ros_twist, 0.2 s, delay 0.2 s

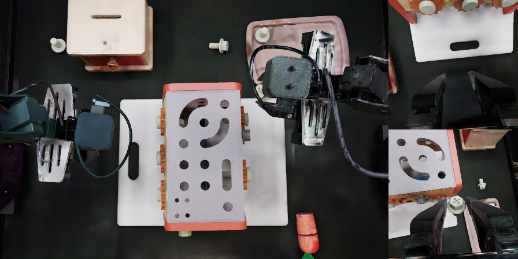R 123 -100 196, 18 58 -79, 98 -8 17, 30. L 51 192 116, -4 -35 -94, -100 4 3, 34. Camera 1 4 698, 12 1 -99, 0 -100 -1

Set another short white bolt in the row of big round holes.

right_twist: {linear: {x: -0.027, y: 0.076, z: 0.051}, angular: {x: 0.46, y: 0.04, z: -0.04}}
right_gripper: {position: 0.000}
left_twist: {linear: {x: 0.108, y: 0.094, z: -0.015}, angular: {x: 0.12, y: -0.07, z: -0.15}}
left_gripper: {position: 0.034}
